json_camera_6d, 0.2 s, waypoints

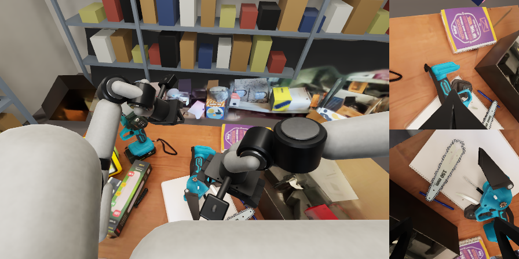R 78 151 461, -1 69 72, -87 -36 34, 89. L -41 -31 608, 56 24 79, 81 2 -58, 0. Base. Camera 672, 0 -70 -72
{"right": {"position": [0.078, 0.151, 0.461], "rotation": [-0.491, 0.625, -0.607, -0.871, -0.357, 0.337], "gripper": 0.089}, "left": {"position": [-0.041, -0.031, 0.608], "rotation": [0.158, -0.971, 0.181, 0.814, 0.024, -0.580], "gripper": 0.000}, "base": [0.000, 0.000, 0.000]}

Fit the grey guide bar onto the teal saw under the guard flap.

{"right": {"position": [0.078, 0.151, 0.461], "rotation": [-0.491, 0.625, -0.607, -0.871, -0.357, 0.337], "gripper": 0.089}, "left": {"position": [-0.041, -0.031, 0.608], "rotation": [0.158, -0.971, 0.181, 0.814, 0.025, -0.580], "gripper": 0.000}, "base": [0.010, -0.002, 0.002]}
